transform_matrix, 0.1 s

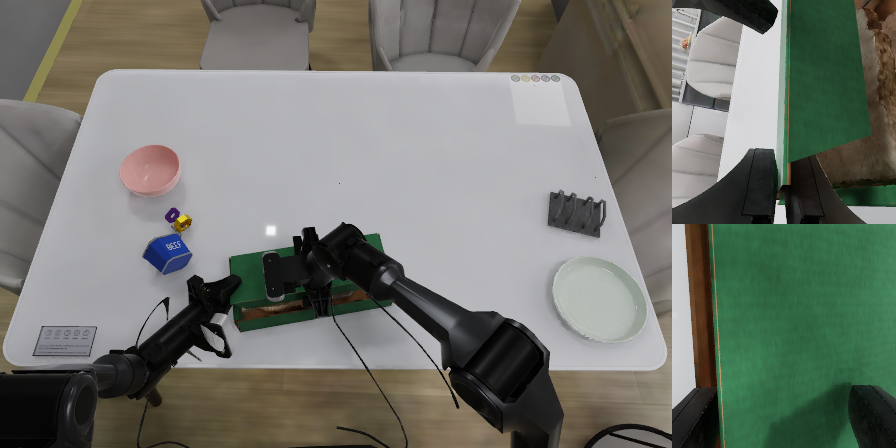R 328 42 98, 17 29 -94, 96 15 23, 63. L 317 170 100, 77 -57 -29, -40 -6 -92, 3. Camera -3 -5 896, 49 -1 -87, -1 -100 1
right matrix: -0.208 0.962 0.175 0.328 0.945 0.152 0.290 0.042 0.252 0.226 -0.941 0.098; gripper: 0.063
left matrix: -0.506 -0.398 0.765 0.317 -0.818 -0.060 -0.573 0.170 0.274 -0.916 -0.295 0.100; gripper: 0.003

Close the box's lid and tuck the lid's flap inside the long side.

right matrix: -0.219 0.958 0.184 0.319 0.945 0.162 0.284 0.042 0.242 0.236 -0.941 0.093; gripper: 0.062
left matrix: -0.510 -0.410 0.756 0.312 -0.814 -0.055 -0.579 0.168 0.279 -0.910 -0.305 0.091; gripper: 0.000
